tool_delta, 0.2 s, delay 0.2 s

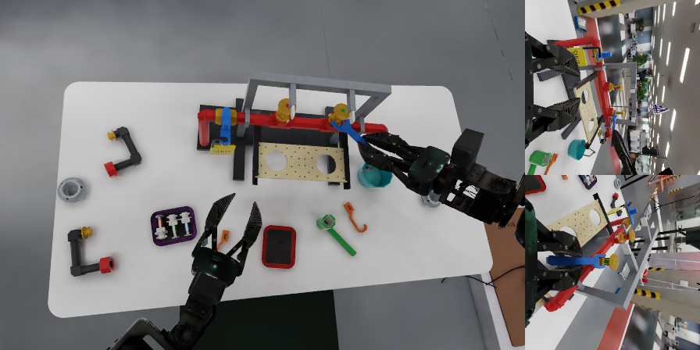R 327 618 249, -63 51 58, 67 -1 74, 15. L 65 636 113, 38 17 91, 92 0 -39, 42. Camera 850, 16 95 25, 99 -16 0

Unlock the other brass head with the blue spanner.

R493501489500500500485 L500500500500500500501
